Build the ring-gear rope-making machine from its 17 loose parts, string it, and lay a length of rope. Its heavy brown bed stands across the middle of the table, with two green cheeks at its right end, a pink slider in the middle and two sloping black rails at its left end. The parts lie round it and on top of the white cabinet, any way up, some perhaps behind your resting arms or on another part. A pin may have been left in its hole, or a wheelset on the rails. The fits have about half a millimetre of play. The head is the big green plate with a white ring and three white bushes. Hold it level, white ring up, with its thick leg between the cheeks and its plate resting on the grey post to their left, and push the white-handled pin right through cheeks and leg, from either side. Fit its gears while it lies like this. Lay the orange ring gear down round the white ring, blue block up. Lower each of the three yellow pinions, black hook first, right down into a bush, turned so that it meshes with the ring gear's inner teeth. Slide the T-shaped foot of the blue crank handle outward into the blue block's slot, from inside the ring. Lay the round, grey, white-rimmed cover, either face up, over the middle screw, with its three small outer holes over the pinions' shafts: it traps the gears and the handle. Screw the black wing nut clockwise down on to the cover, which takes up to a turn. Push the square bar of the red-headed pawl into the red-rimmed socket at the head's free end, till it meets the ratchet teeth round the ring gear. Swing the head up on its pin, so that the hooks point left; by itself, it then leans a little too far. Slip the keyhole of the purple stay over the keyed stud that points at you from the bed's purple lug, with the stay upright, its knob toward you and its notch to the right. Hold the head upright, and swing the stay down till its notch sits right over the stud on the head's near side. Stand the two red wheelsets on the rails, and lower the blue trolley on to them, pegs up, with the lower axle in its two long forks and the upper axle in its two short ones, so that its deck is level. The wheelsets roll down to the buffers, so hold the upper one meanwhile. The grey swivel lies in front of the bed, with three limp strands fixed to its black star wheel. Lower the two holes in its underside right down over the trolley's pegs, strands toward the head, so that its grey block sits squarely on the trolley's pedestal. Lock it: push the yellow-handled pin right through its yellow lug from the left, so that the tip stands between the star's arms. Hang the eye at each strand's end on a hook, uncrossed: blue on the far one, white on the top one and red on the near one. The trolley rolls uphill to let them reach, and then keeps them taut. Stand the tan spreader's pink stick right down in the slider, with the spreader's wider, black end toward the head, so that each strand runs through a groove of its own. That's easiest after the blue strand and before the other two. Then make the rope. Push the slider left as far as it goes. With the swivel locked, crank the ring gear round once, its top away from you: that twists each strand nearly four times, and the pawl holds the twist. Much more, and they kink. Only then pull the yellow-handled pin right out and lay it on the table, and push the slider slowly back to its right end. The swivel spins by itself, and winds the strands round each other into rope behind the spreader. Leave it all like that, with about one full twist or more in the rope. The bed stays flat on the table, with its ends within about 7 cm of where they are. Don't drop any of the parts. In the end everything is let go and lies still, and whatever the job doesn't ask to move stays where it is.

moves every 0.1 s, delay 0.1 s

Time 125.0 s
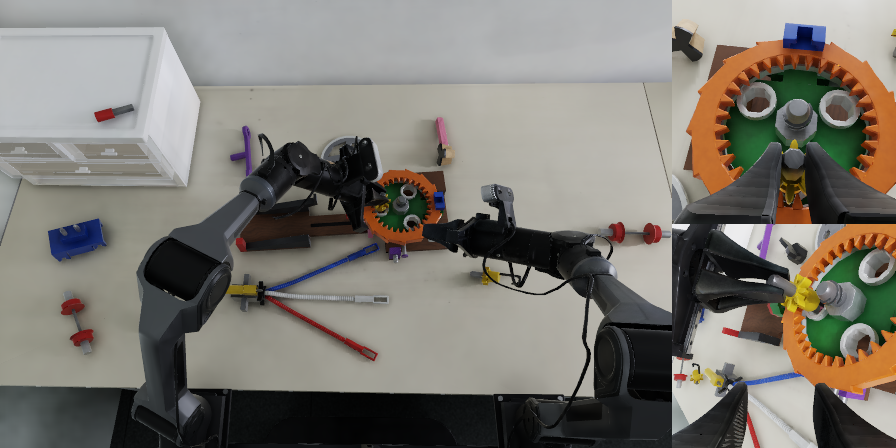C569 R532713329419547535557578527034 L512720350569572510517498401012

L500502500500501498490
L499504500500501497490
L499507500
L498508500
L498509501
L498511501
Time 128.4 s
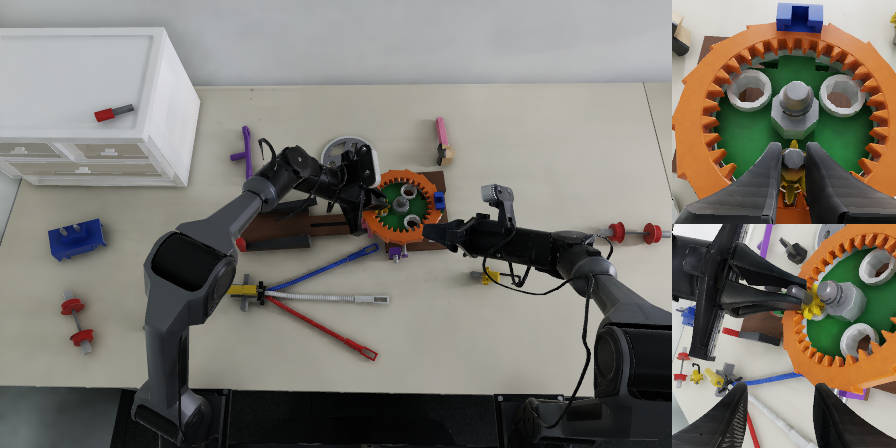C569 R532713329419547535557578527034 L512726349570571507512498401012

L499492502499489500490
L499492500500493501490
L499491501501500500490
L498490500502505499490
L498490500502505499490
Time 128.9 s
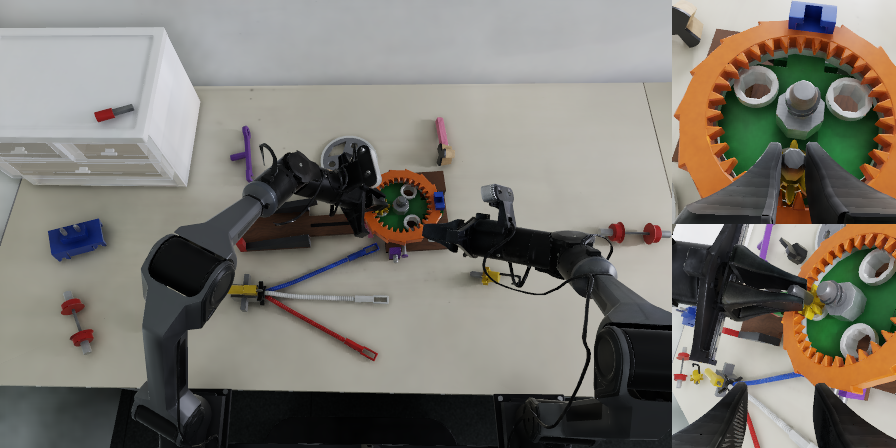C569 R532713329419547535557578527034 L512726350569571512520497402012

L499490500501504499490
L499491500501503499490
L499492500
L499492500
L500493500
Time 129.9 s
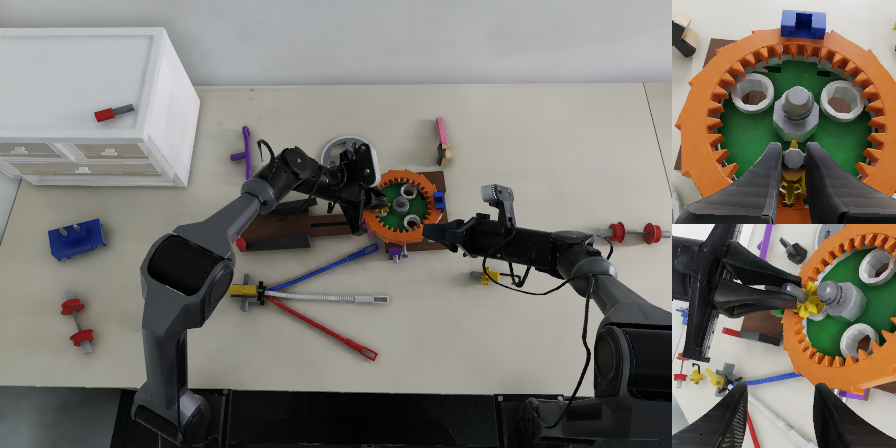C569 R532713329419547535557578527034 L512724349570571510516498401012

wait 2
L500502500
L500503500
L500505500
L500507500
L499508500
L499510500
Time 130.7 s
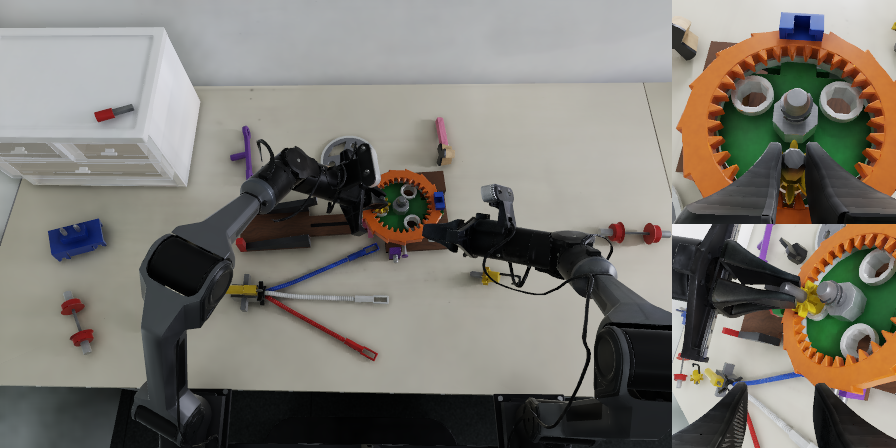C569 R532713329419547535557578527034 L512724349570570510515499401012

L499509501
L500509501
L499509501
L499508501
L499508501
L499509501
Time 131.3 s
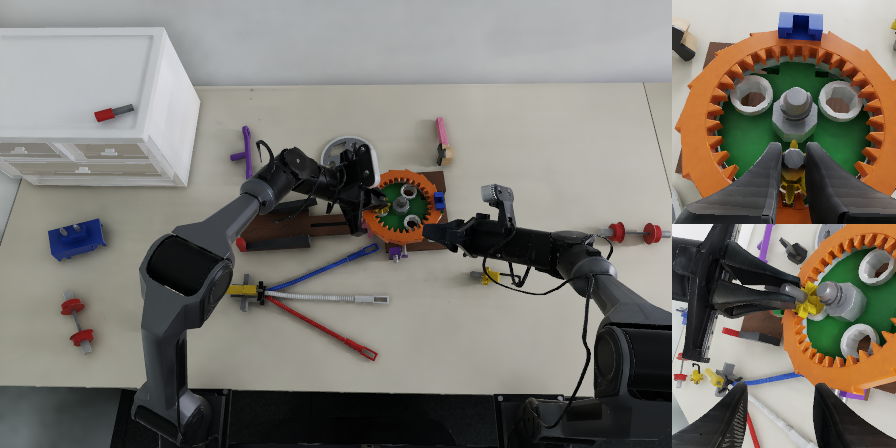C569 R532713329419547535557578527034 L512724349571570510514499401012

L500508501
L500505501
L500502500
hold
hold
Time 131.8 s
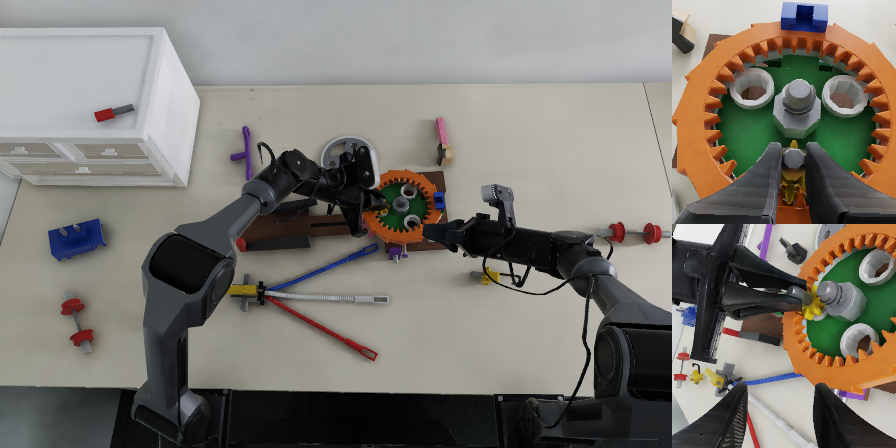C569 R532713329419547535557578527034 L512726349570570510516498401012

L499500500500500500514
L499500500500500500510
L500500500500500500507
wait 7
R501507493501494494509 L491490499
R502515485502489488509 L481480498
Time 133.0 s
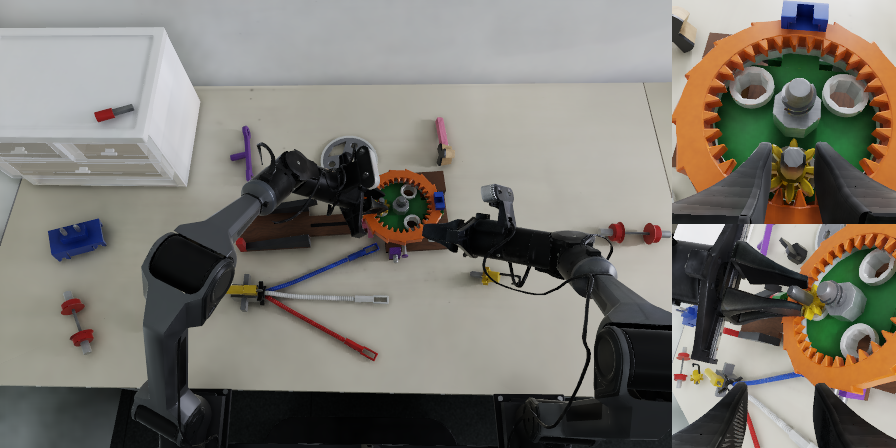C569 R532713329419547534557578527036 L512726349570570510516498401022

R504519483502486485505 L471473496499497501500
R505518484503486485500 L464472495497494503500
R505515487504487486500 L462475493496492504500
R506514489504487486500 L461479492495489505500
R508514490505486486500 L459481492495487505500
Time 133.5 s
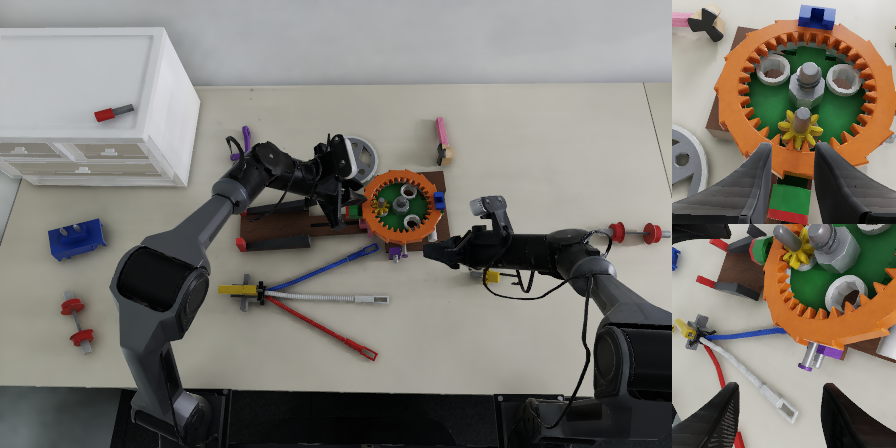C569 R534720322423560522563568537043 L500716349568572515524497403022

R509513491505487486500 L462483492495487505500
R511513492505487486500 L461484491495486505500
R512513492505487485500 L459485490495485505500
R512512494505488487500 L462487490495486505500
R513512495506487486500 L462487489495485504500
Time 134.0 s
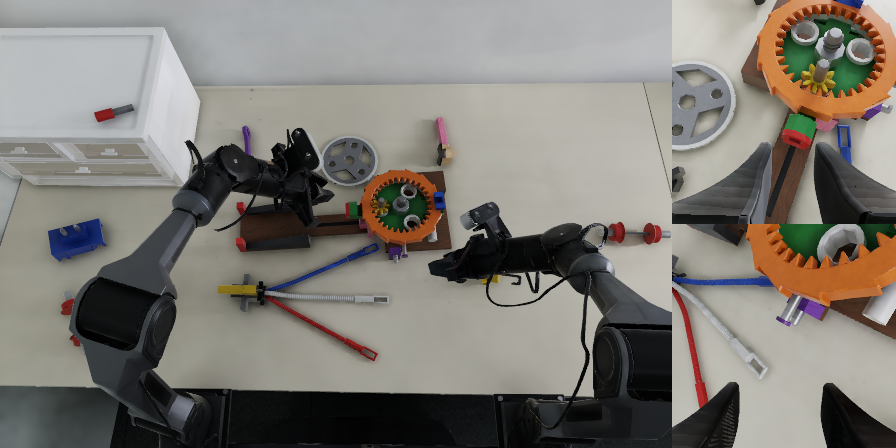C569 R537725317431571511566556551043 L485708347560576524544494410022

R515511496506486486500 L461488487496484504500
R514510498506488487500 L465490487496485504500
R516509499506487486500 L464490487497484504500
R518510499507487485500 L461490485497483504500
R517508501506488487500 L466492486497485503500
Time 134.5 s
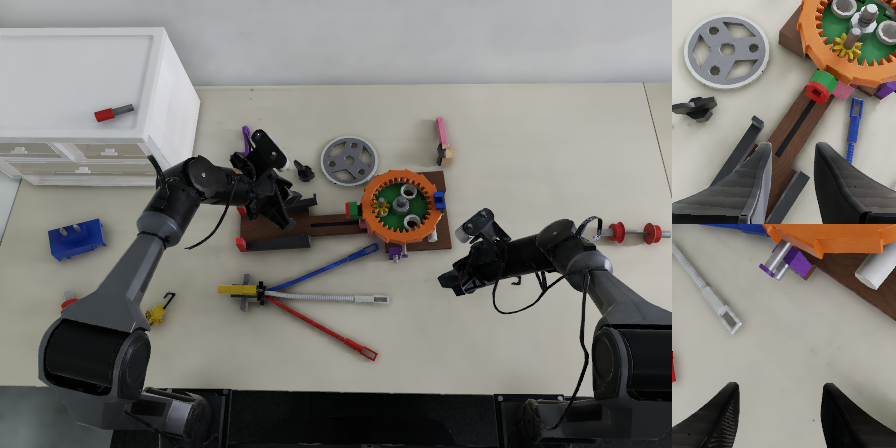C569 R543730314442581503564543564043 L471702343550580533563493422022

R519508502507488486500 L465492485497484503500
R521507503508486485500 L463492484498483504500
R518506504507488487500 L468494486498485503500
R519504506507487487500 L467494484498484503500
R521504507508486486500 L464495482498482503500
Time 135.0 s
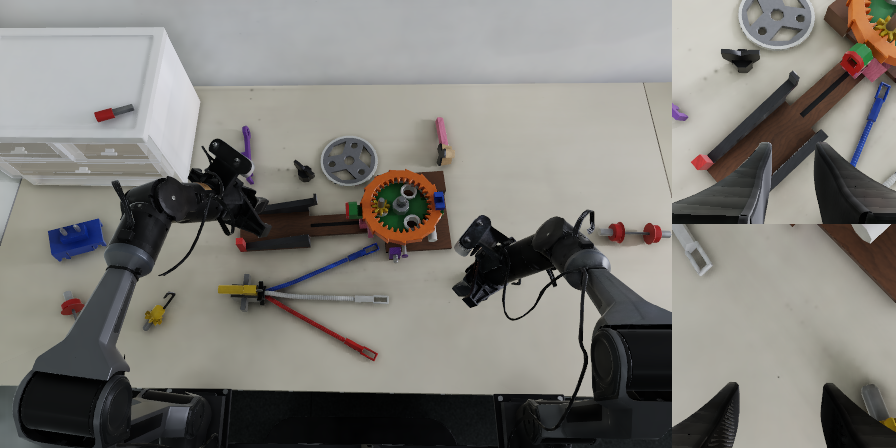C569 R550734312456590498558530576043 L457698337539582542579494439022

R518502508508488488500 L470496484499485503500
R521502509508487487500 L469496483499484502500
R523501511509486485500 L466496480500482502500
R519500511508488488500 L472497484500485502500
R520499513509487487500 L471497482500484502500
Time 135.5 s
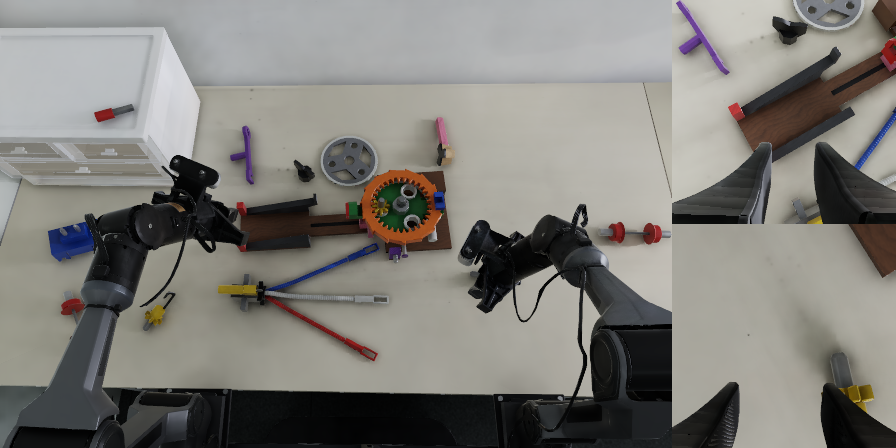C569 R558736312471596497548517586043 L445696331527583549591495459022

R522497515509486486500 L467497480501481502500
R517496515508489489500 L474498484501485502500
R520495517509487488500 L472498482501484502500
R522495519510486486500 L469498480502482502500
R517495517509488489500 L475499484501485502500
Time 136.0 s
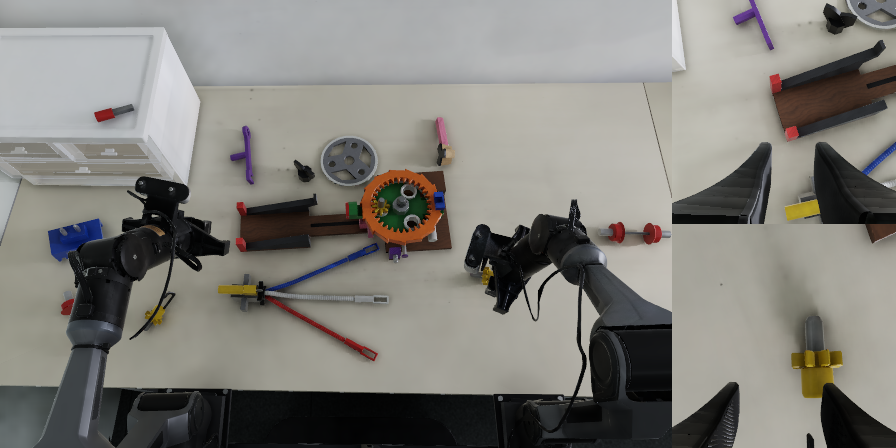C569 R565737314486599498535507594043 L434694324514582555598497480022

R510494514507493493500 L476499484502485502500
R503494511506497497500 L477500484502485502500
R500494511505498499500 L476499483502485501500
R500494511505499499500 L482499489502489501500
R500494510505499499500 L485499490502491501500
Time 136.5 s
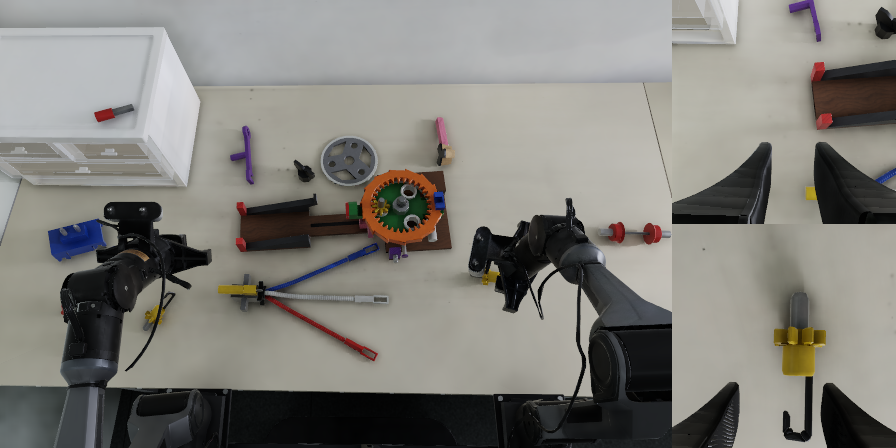C569 R569737315493600500528502596043 L426693317502581559600498500022

R500495508504499499500 L487500491501492502500
R500497505 L487500491501492502500
R500498503 L488500492501493502500
L489501492501494501500
L489501493501494501500
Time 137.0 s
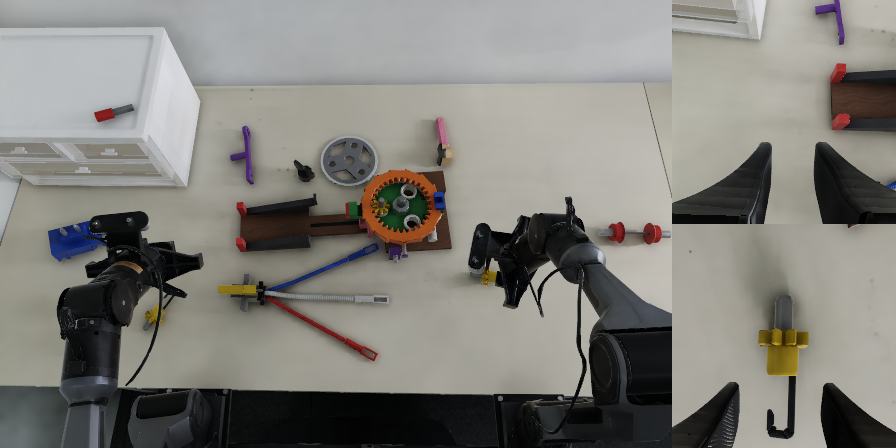C569 R569736317494600504526498597043 L422693314495580560599498510022

L490500493501494501500
L491500494501495501500
L493500496501496502500
L494500497
L495500498
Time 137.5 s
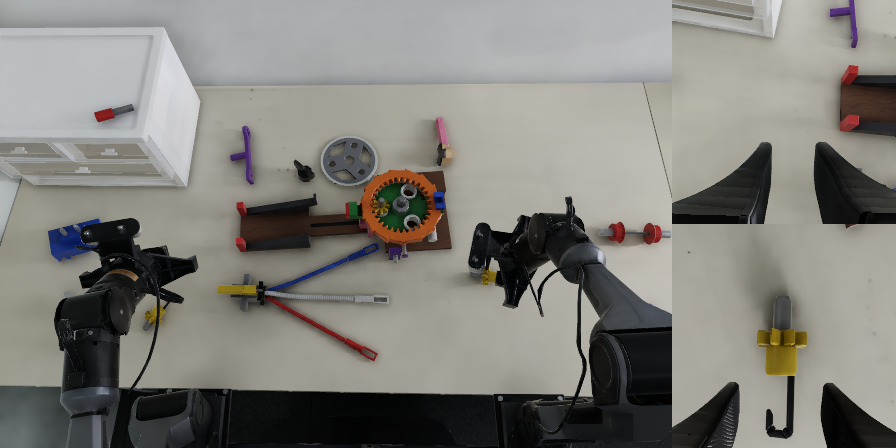C569 R569736317494600504526498596043 L419693312492579561599497517022

L497500499
L497500499
L497500500
hold
hold
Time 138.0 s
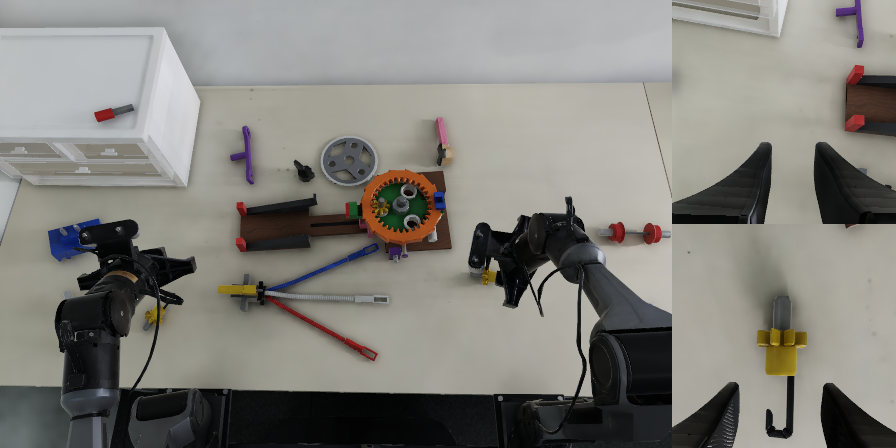C569 R569736317494600504526498596043 L419693311490579561598498517022

hold
hold
hold
R500501499503499501500
R501501498506498502500
R501502497505498502500
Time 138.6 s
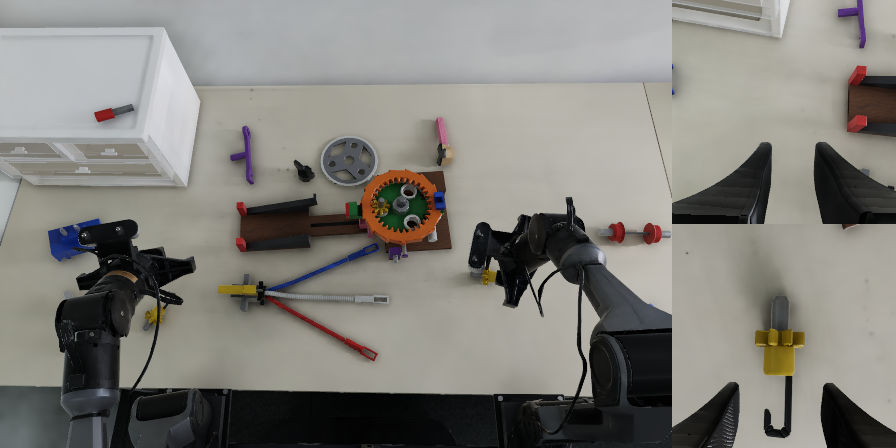C569 R569735318494600506526496597043 L418693312490579561598499518022

R500503496
R500503497
R501503497
R501503496
R501503496
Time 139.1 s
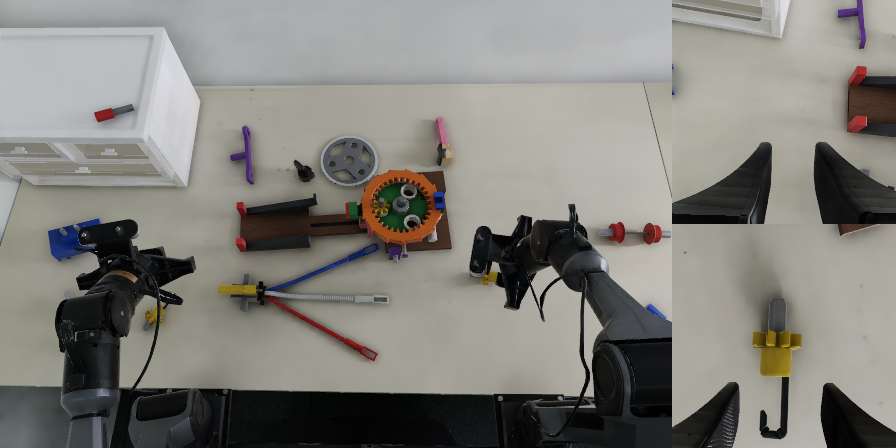C569 R569735318493599509523493597043 L418693312490579561598499518022

R500502497
hold
hold
hold
R500508501
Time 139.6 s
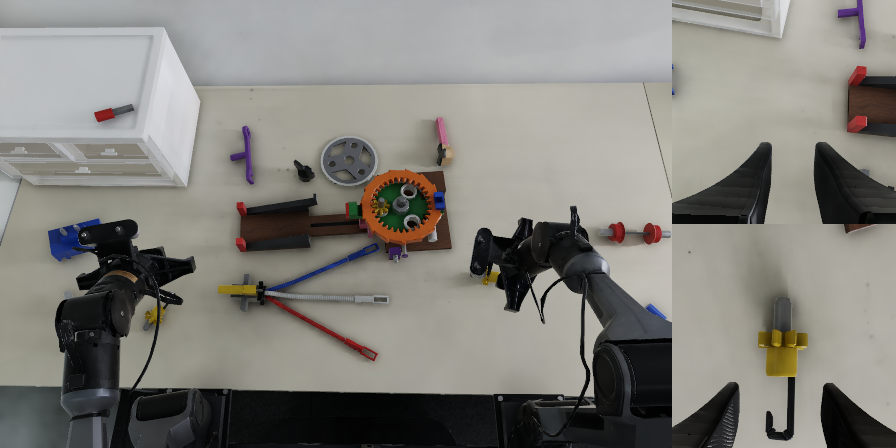C569 R569736317492599509524493597043 L418693312490579561598499518022

R499515502
R499519502501500500500
R499515500
R498514500
R498513500
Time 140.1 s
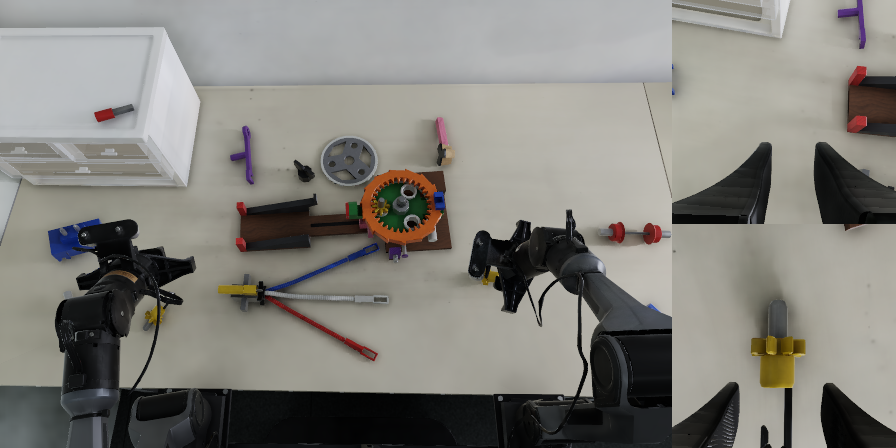C569 R569740318492599511525491596043 L418693312490579561598499518022

R498514500
R497514499
R497511499
R497511498
R497512499
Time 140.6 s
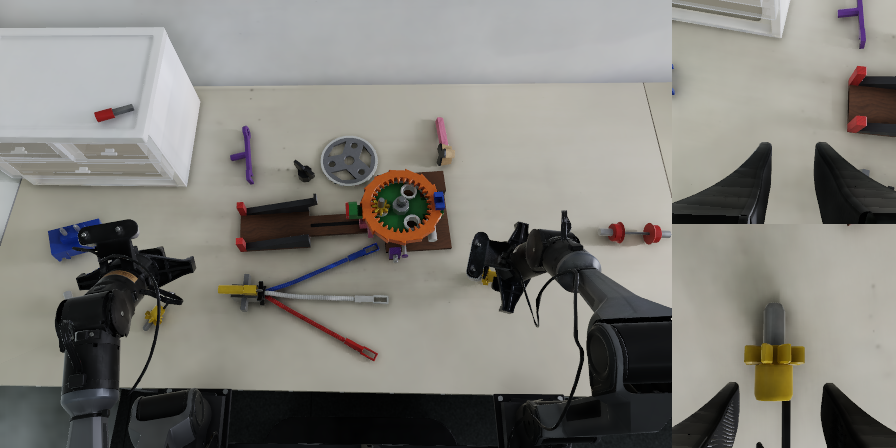C569 R569743319492599512525490596043 L418693312490579561598499518022

R497510498
R497508498
R497506498
R498505497
R498504497
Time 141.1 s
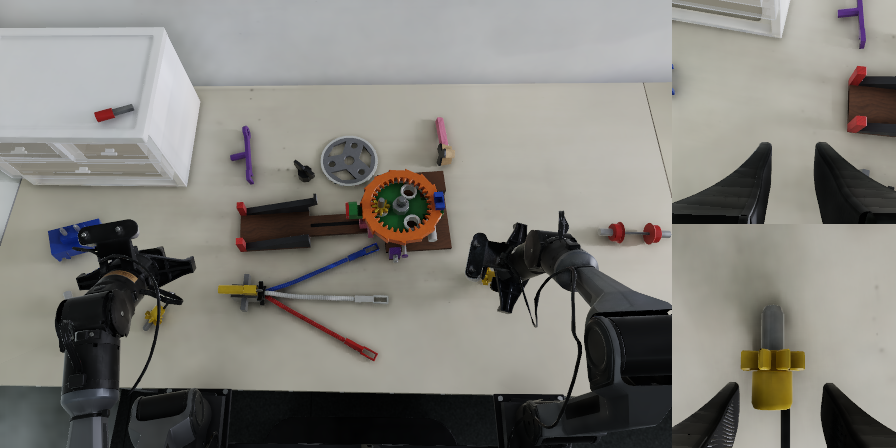C569 R569745319492599512526490596043 L418693312490579561598499518022

R498504497
R498504498
R498503498
R499501499
hold
hold
